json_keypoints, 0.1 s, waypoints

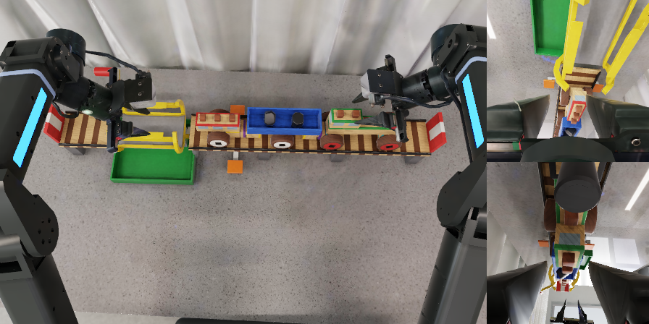R 484 -230 193, 3 67 -75, -100 -1 -5, 45. L 464 205 196, 4 -51 -86, 100 9 -1, 46. Camera 150 3 845, 33 1 -94, -1 -100 -1
{"right": {"points": [480.2, -310.3, 282.0, 516.6, -230.1, 194.2, 451.7, -230.7, 190.9]}, "left": {"points": [460.2, 266.7, 298.9, 497.1, 208.0, 195.6, 431.7, 202.3, 196.4]}}

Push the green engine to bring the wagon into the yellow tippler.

{"right": {"points": [479.3, -307.6, 277.4, 516.6, -224.5, 192.6, 450.5, -223.1, 190.8]}, "left": {"points": [457.9, 279.3, 305.2, 498.9, 222.0, 202.5, 432.7, 212.8, 202.9]}}
